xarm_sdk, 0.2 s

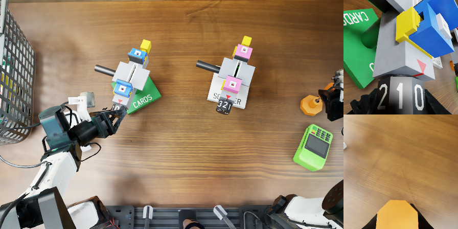R 346 -406 120, 71 23 -67, 35 -94 5, 19. L 294 199 99, 63 -67 -40, -23 -65 73, 40. Camera 30 32 906, 30 1 -95, 0 -100 -1
right.set_servo_cartesian([345.9, -405.5, 119.7, 176.1, -47.9, 23.2])
right.set_gripper_position(161)
left.set_servo_cartesian([294.4, 198.9, 99.1, 118.6, -34.1, 26.4])
left.set_gripper_position(330)

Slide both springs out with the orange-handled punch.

right.set_servo_cartesian([350.4, -403.6, 153.8, 174.0, -49.8, 25.6])
right.set_gripper_position(0)
left.set_servo_cartesian([294.4, 198.8, 99.1, 118.5, -34.1, 26.4])
left.set_gripper_position(200)
